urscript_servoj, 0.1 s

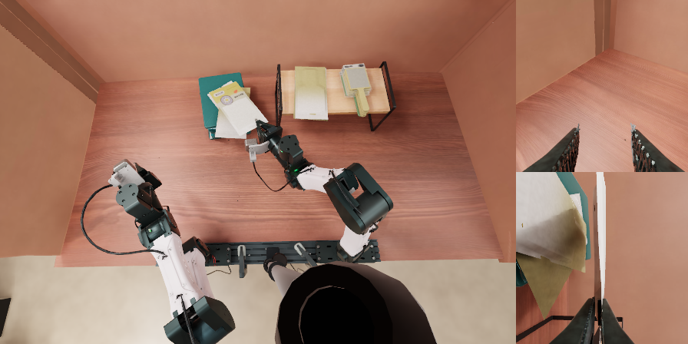R joints 35 110 48 56 2 -84, 430 37 171, 84 53 -10, 15 -4 99, 5. L joints 34 44 23 4 -1 0, 256 429 223, 78 56 -28, 58 -81 0, 39. Camera 16 35 900, 31 1 -95, -2 -100 -2
servoj([0.6095, 1.9224, 0.8333, 0.9825, 0.0370, -1.4604]) # right
rq_move(240) # right
servoj([0.5909, 0.7597, 0.4049, 0.0731, -0.0231, -0.0057]) # left
rq_move(146) # left

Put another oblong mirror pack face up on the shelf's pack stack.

servoj([0.5939, 1.7718, 0.8651, 0.8843, 0.0926, -1.0798]) # right
rq_move(255) # right
rq_move(145) # left
